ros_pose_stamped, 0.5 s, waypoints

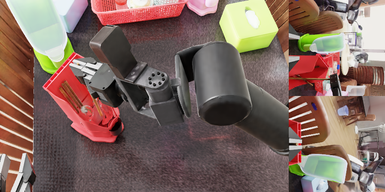R 505 45 328, 78 46 -41, 49 -87 -4, 4. L 387 221 315, 88 -41 -26, -42 -91 0, 30. Camera 179 69 888, 35 -18 -92, -46 -89 0
right_pose: {position: {x: 0.5049, y: 0.0448, z: 0.3283}, orientation: {x: -0.816, y: -0.203, z: -0.519, w: 0.155}}
right_gripper: {position: 0.0043}
left_pose: {position: {x: 0.3865, y: 0.2211, z: 0.3152}, orientation: {x: 0.776, y: -0.170, z: 0.593, w: 0.132}}
left_gripper: {position: 0.0301}

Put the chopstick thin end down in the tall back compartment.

right_pose: {position: {x: 0.5119, y: 0.0017, z: 0.3850}, orientation: {x: -0.803, y: -0.128, z: -0.542, w: 0.213}}
right_gripper: {position: 0.0000}
left_pose: {position: {x: 0.3869, y: 0.2141, z: 0.3154}, orientation: {x: 0.780, y: -0.136, z: 0.585, w: 0.177}}
left_gripper: {position: 0.0302}
